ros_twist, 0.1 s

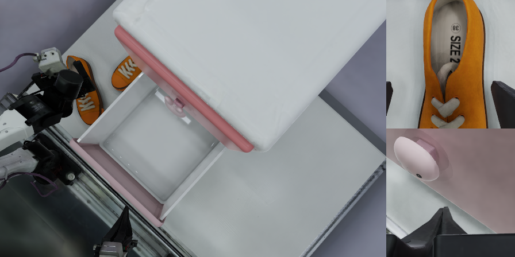R 103 0 187, 78 61 -17, 62 -79 1, 0. L 249 415 80, 35 68 -65, 87 -48 -4, 89. Camera 364 -12 870, 4 4 -100, 68 -74 0

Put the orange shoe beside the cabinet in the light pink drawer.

right_twist: {linear: {x: 0.000, y: 0.000, z: 0.000}, angular: {x: 0.00, y: 0.00, z: 0.00}}
right_gripper: {position: 0.000}
left_twist: {linear: {x: 0.006, y: 0.000, z: -0.057}, angular: {x: 0.00, y: -0.06, z: -0.01}}
left_gripper: {position: 0.090}
